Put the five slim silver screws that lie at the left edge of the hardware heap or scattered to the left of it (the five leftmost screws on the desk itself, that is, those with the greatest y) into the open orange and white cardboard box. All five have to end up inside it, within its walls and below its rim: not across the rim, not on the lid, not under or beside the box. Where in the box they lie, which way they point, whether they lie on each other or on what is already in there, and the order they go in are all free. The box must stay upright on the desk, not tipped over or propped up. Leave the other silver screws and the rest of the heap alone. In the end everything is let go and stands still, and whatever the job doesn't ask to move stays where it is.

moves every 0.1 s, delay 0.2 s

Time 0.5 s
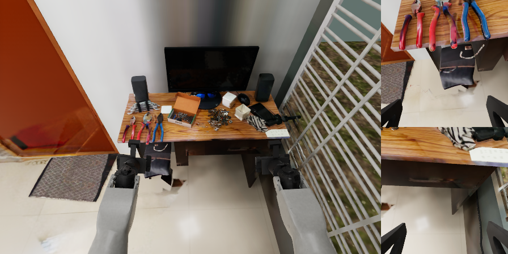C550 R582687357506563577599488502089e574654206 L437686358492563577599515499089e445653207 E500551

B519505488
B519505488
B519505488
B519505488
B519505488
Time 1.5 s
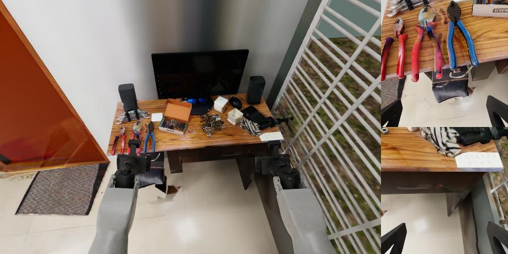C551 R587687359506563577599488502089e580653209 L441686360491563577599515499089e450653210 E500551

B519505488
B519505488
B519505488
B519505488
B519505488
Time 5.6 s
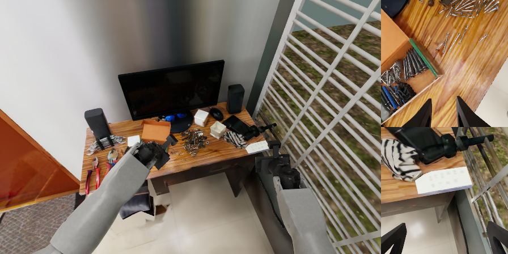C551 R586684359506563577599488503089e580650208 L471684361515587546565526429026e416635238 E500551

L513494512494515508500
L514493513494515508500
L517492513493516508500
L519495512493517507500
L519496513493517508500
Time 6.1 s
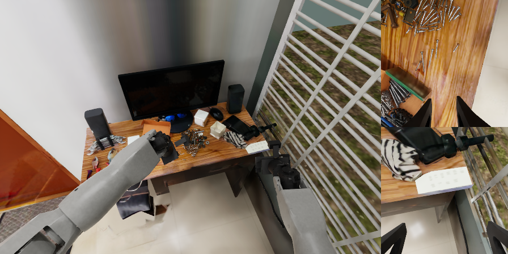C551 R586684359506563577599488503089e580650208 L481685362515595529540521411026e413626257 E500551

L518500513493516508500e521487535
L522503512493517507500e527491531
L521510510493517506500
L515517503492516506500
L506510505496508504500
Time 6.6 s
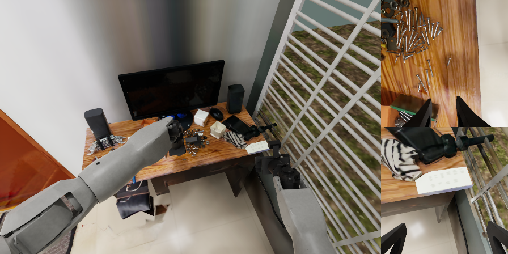C551 R586684359506563577599488503089e580650208 L489687366508599512509511401026e419618273 E500551

L503507505497507503500
L502510503496509503500
L499512503496508504500
L500507503497506503500
L504505502499503501500
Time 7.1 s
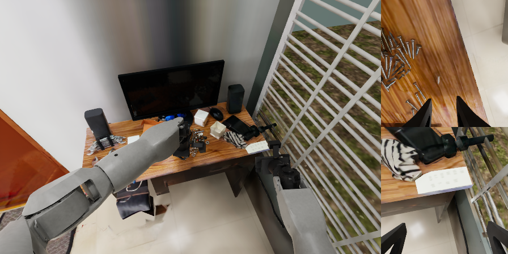C551 R586684359506563577599488503089e580650208 L492695365502600501490501401026e427616280 E500551

L503505502
L500508500
L498509500
L499508501
L501506499
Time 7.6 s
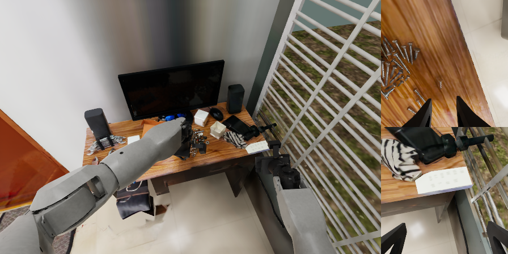C551 R586684359506563577599488503089e580650208 L492697366500600500486500401026e430616282 E500551

L502503499
hold
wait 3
L501503501500499501500
L502505502500497501500
L504506503500496500500
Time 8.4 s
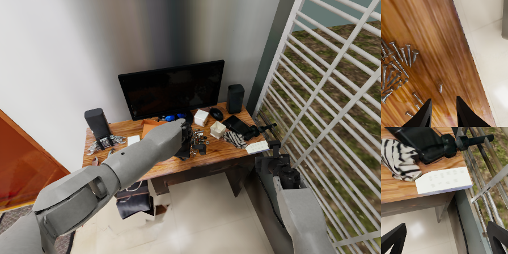C551 R586684359506563577599488503089e580650208 L492699366500600499486499401026e431616282 E500551

L505506501
L503507499
L501507500
L499505500
L500504500
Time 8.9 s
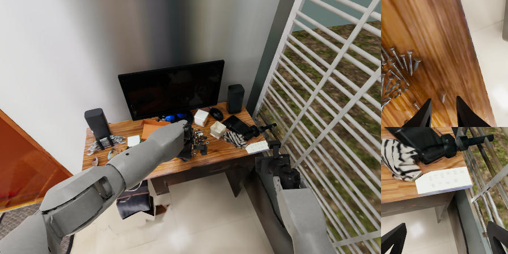C551 R586684359506563577599488503089e580650208 L493702367500600500489500401026e434617282 E500551

L500503500
L501504500
L501504499
L501504499
L501504499
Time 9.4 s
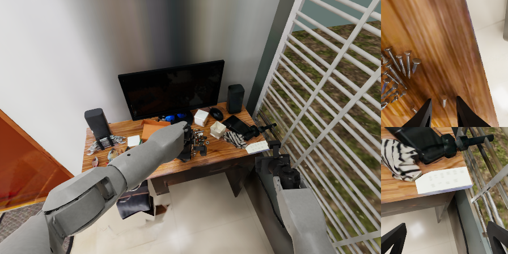C551 R586684359506563577599488503089e580650208 L493704367499600500490500401026e435618282 E500551

L500500500
L500500500
hold
hold
L500501500500500500489
L500502500500500500489
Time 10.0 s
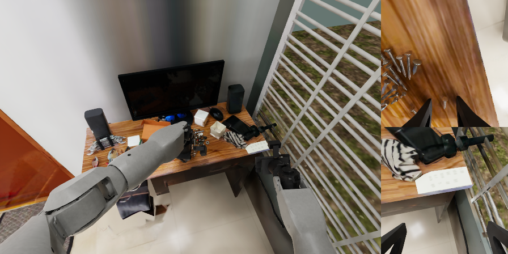C551 R586684359506563577599488503089e580650208 L493704367500600499490499400026e435618282 E500551

L500501499500500500484
L500501499499500500491
L500501498
L500501498
hold
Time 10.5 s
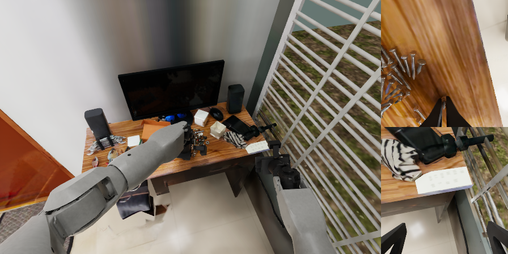C551 R586684359506563577599488503089e580650208 L493704368500600501490501401004e435618282 E500551

hold
L494482500
L487463501
L476463509
L461473519503499500500
L462484517503499501500
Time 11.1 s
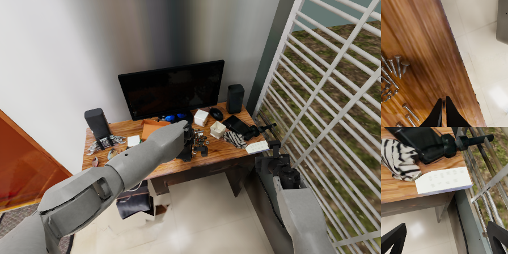C551 R586684359506563577599488503089e580650208 L493699364500600496488496401005e432617282 E500551

L465491512
L467496510
L469498510
L479498508
L483496508
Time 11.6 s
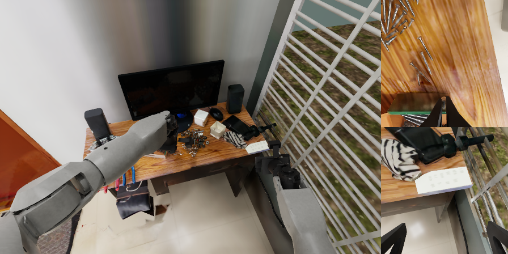C551 R586684359506563577599488503089e580650208 L476693371500600498489498401005e422612281 E500551

L483496508
L482496508
L483497507
L487497506
L490497506
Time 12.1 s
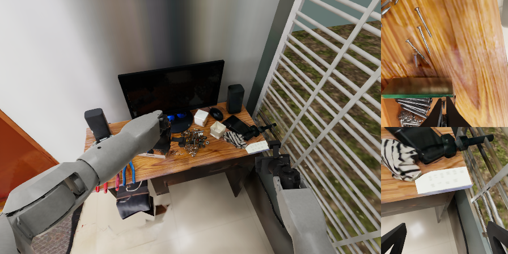C551 R586684359506563577599488503089e580650208 L469694372500600498489498401005e420611281 E500551

L491496506
L490496507
L489496507
L491496507
L495496505
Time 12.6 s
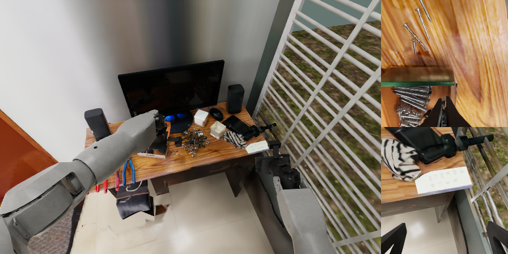C551 R586684359506563577599488503089e580650208 L465694372500600497489497401004e418611280 E500551

L497496505
L498495505
L498495505
L498496505
L499496504
L500498502
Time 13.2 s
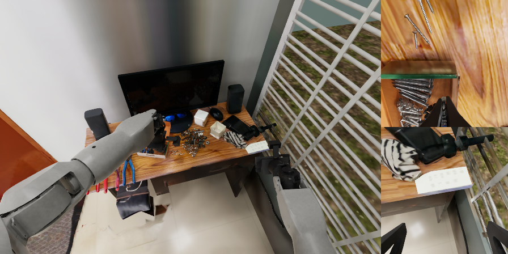C551 R586684359506563577599488503089e580650208 L463694373500600498489498401004e418610280 E500551

hold
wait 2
L497508502
L495517505
L496518503
L502514500
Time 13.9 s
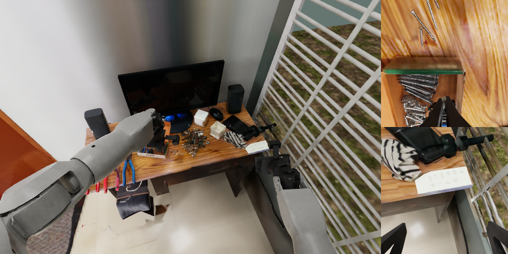C551 R586684359506563577599488503089e580650208 L461695375499600499489499401004e418610281 E500551

L506506499500500499505
L505503499500500499505
L502502498
L502501499
hold
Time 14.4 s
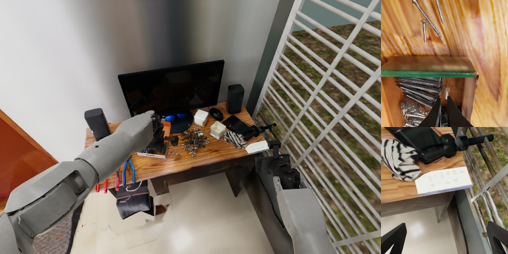C551 R586684359506563577599488503089e580650208 L461698376500600500490500401007e420611281 E500551

hold
L512490499500494500500
L523479499500488500500
L537481499500487499511
L543491500500489499511
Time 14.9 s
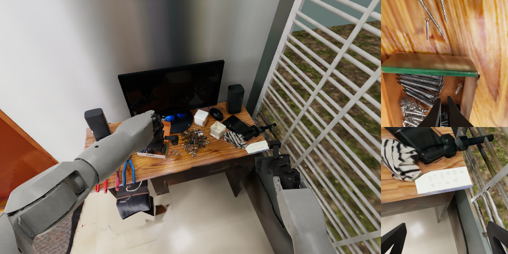C551 R586684359506563577599488503089e580650208 L462697376499600500497500400007e421611281 E500551

L537497499500492499507
L536499499500492499500
L536500499500490500500
L532500500500492500500
L527505499500493500500
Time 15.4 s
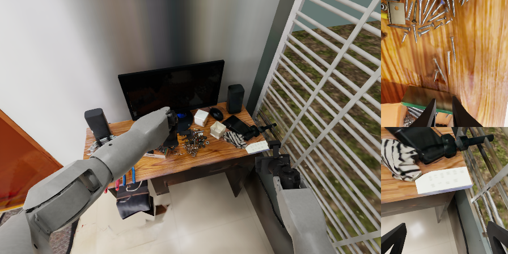C551 R586684359506563577599488503089e580650208 L479692376500600500516500401017e429613283 E500551

L523508498500493500500
L519510498499493500500e522511497
L516509498499495499500e520511496
L515508497500496500500
L511506496
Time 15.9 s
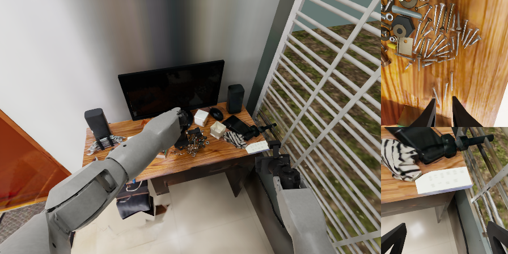C551 R586684359506563577599488503089e580650208 L489694377500600501529501404017e437616284 E500551

L505506498
L501507500
L500508500
L501508499
L503508499e511507495
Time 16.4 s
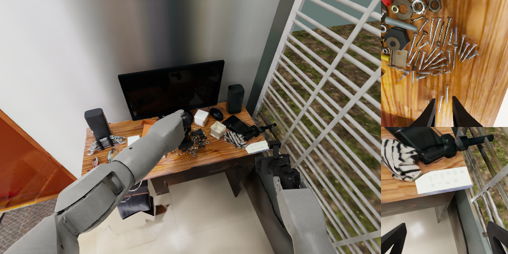C551 R586684359506563577599488503089e580650208 L492697376500600500532500405017e442619283 E500551

L503505499e510507495
L504504497
L504503495
L502501498
hold
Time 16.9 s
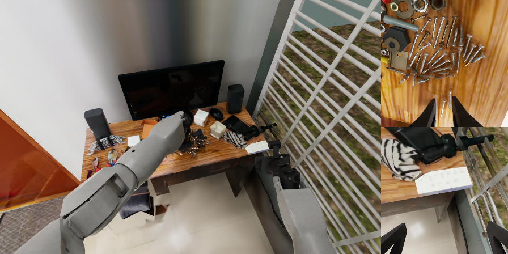C551 R586684359506563577599488503089e580650208 L491699377500600501533501406017e444621282 E500551

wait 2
L503500498
L505501496499501499500
L505502495
L503505497
L502507498
L502505499e507506495
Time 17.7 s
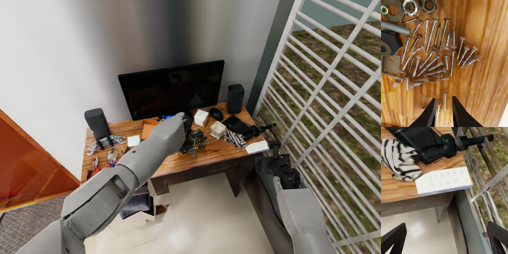C551 R586684359506563577599488503089e580650208 L493700376500600500532500405017e445621282 E500551

L500506499e508506495
L500508498
L501507498
L500505498
L500503500
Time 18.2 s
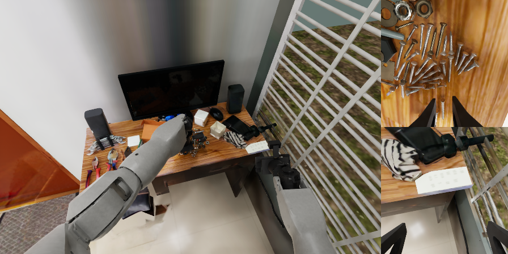C551 R586684359506563577599488503089e580650208 L493703375501600499531499405017e447623281 E500551

L499503501
L499504500
L500503500e507505495
L500503500e508506495
L502505497
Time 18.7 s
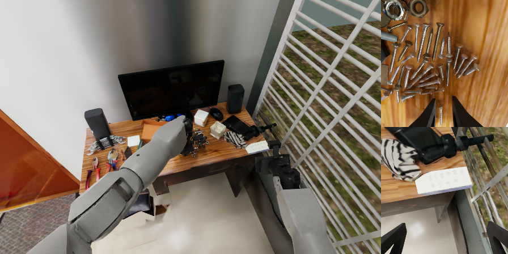C551 R586684359506563577599488503089e580650208 L493704375500600500531500405017e449623280 E500551

L502506496
L500505498
L500500500
L500500500
hold
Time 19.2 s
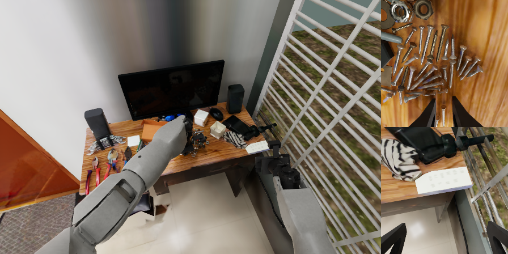C551 R586684359506563577599488503089e580650208 L494704376501600500532500405017e451624279 E500551

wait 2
L500502500
L500502500500500500488
L500501500501500500488
L500501498500500500495
L500502497
L500502497
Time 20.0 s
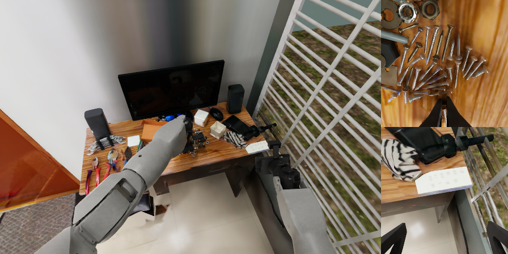C551 R586684359506563577599488503089e580650208 L493704377500600501532501405005e450624280 E500551

L500501497
L494483498499502500506
L489465498499503500500
L473464507502505500500
L457472514504505501500e470495497
L460482512503504502500e478497496
L464492507502504501500
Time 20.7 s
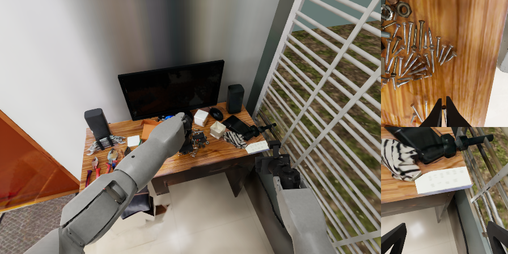C551 R586684359506563577599488503089e580650208 L491696373502600497525497403005e443624278 E500551

L469499501501506500500
L471499503501505500500
L480496505
L481495506502501501500
L483495506502502500500
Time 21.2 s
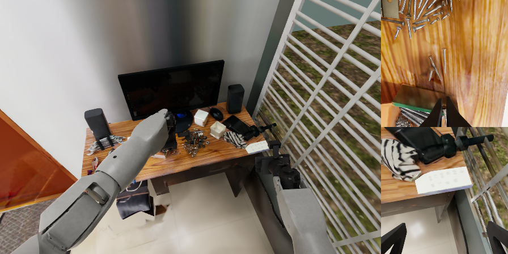C551 R586684359506563577599488503089e580650208 L475694374501600498517498401005e434622276 E500551

L484495506502503500500
L484495506
L487495506
L490495506501501500500
L491495506
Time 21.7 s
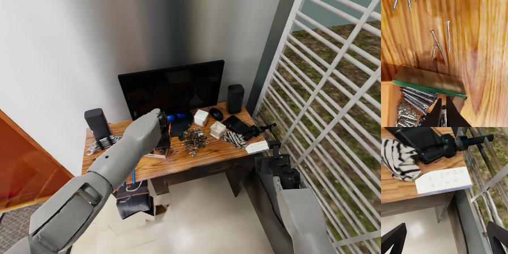C551 R586684359506563577599488503089e580650208 L468694375501600499514498401005e430621276 E500551

L490495506502502500500
L489496506
L490495506
L495495506
L498495506
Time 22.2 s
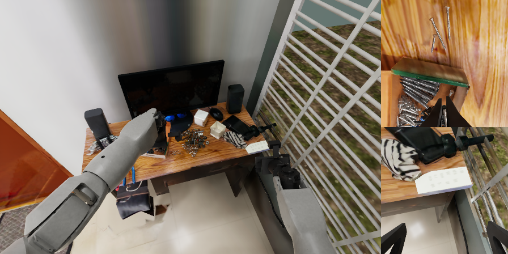C551 R586684359506563577599488503089e580650208 L465694375501600498511498401005e428621275 E500551

L498496506
L498495506
L499495505
L499497504
L498498503
L499498502
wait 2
L497508499500500501500
L495516497
L497517497
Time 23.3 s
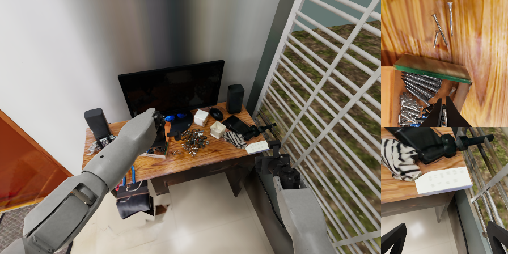C551 R586684359506563577599488503089e580650208 L464694376501600499511499401005e428621275 E500551

L499514497
L502509497499500501514
L504504498499500501505
L504500500
L503500500
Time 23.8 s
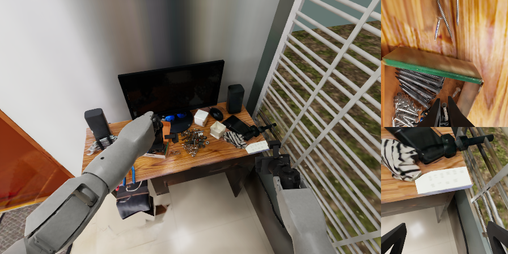C551 R586684359506563577599488503089e580650208 L461698376500600500512500401011e428621275 E500551

hold
L502501499
L502501499
L512488502500493500500
L523476504500486500500
L536480507501485499505
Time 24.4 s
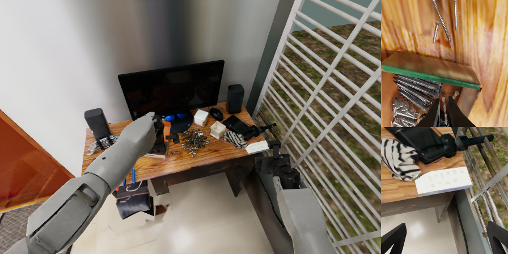C551 R586684359506563577599488503089e580650208 L462699375499600499514499401009e430622275 E500551

L542488512502487499505
L536497508501490499500
L528504505500491499500
L522507503500492499500
L517509503500492500500e527506500
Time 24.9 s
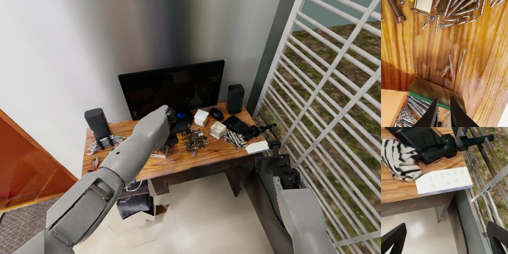C551 R586684359506563577599488503089e580650208 L478693379500600500536500407013e439622279 E500551

L514507502500494500500e525506499
L514508499499495500500
L514506497499497499500
L506505499
L501507500
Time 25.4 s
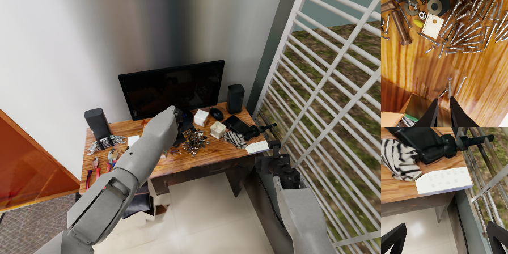C551 R586684359506563577599488503089e580650208 L484696380499600500547500412013e449624279 E500551

L498508500e512504497
L499509499e513505496
L503511497
L507507496
L504503498
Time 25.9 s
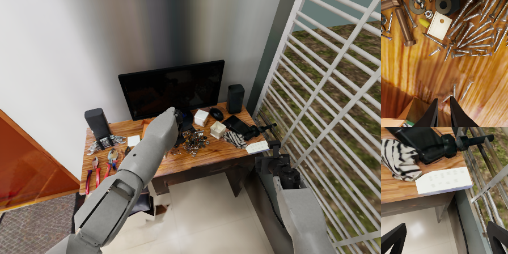C551 R586684359506563577599488503089e580650208 L483698381498600501549502413013e453625279 E500551

hold
hold
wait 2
L498502499500499500500
L498505499500498499500
L498506498500497499500
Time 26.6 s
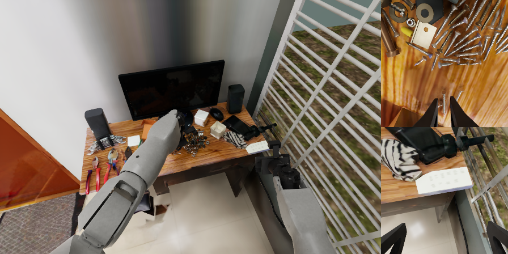C551 R586684359506563577599488503089e580650208 L485700380499600500548500412013e454626278 E500551

L499508498
L501509497e512503497
L503507498e514503497
L506505497
L506504497
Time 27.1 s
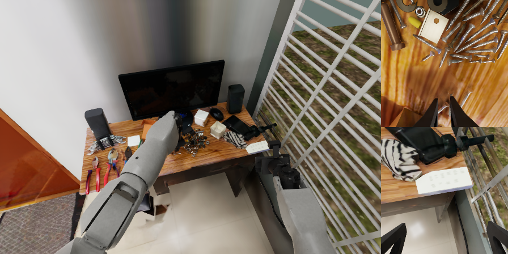C551 R586684359506563577599488503089e580650208 L482702381500600501551501414013e456626278 E500551

L502504498
L501505498
L500500500
hold
hold
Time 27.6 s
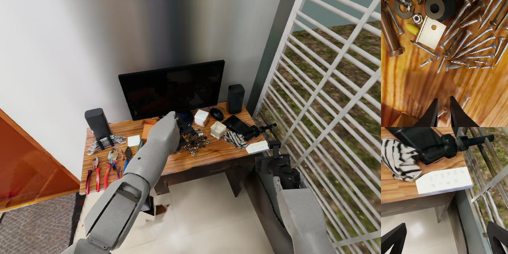C551 R587684359506563577599488503089e580650208 L484703381501600501551500414013e458627277 E500551

hold
L500501500
L500502500
L500502499500500500492
L501502499500500500492
L500502499
L501501499500500500505
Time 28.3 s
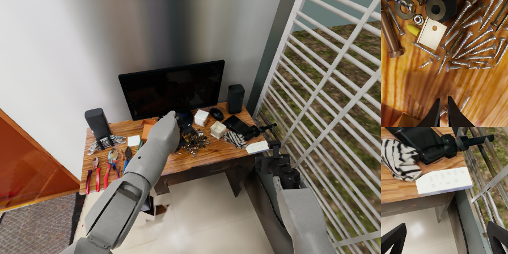C551 R587684359506563577599488503089e580650208 L484703381501600500551500414004e458626278 E500551

L501500500501500499505
L501499500501500499505
L501482499500504500505
L500464500500507500505
L486460501501512500505e475500496
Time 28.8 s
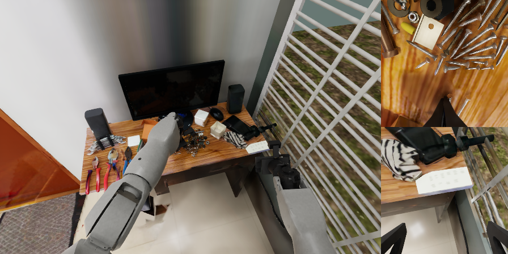C551 R586684359506563577599488503089e580650208 L485703379501600499549499413000e456627277 E500551

L469463504503515501505e468499495
L460480499502515501505
L462495494500513501505
L468503492499510501505
L482503494499505500505
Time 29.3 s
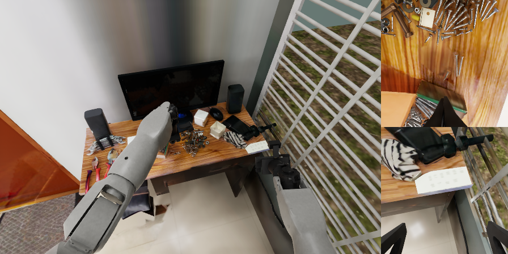C551 R586684359506563577599488503089e580650208 L477688380501600502528501404000e446627276 E500551

L486501497500504500505
L488501498501506500505
L488501498501506499505
L488500499500504500505e485496499
L488502498500503500505e485495500
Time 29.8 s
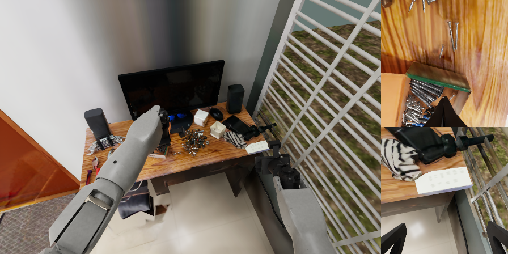C551 R586684359506563577599488503089e580650208 L469690377501600500515500401000e439627273 E500551

L487500500501503501505
L488499502501502500505
L490499500501503500505
L493500500500503500505
L495499501500501500505
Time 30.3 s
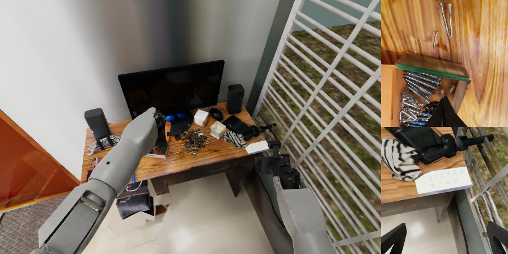C551 R586684359506563577599488503089e580650208 L464692375501600499510499401000e435626272 E500551

L498498501501500500505
L499499500501500500505
L498499501500500500505
L498498502500500500505
L500498501501499500505
L500500500500500500505
L499500500500500500505
L499499500500500500505
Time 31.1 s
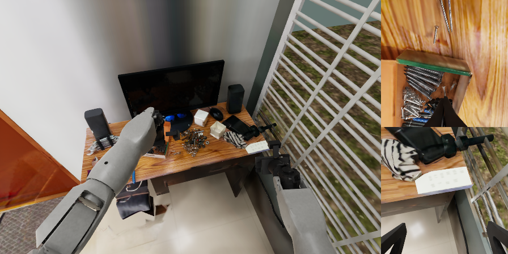C551 R586684359506563577599488503089e580650208 L463692376501600500509500400000e434626272 E500551

L500500499500500500505
L500500500500500500505
L500500500500500500505
L501500500500500500505
L515500502500498500505
L530499505500496500505
L541500506500495500505
L547499507500496499518
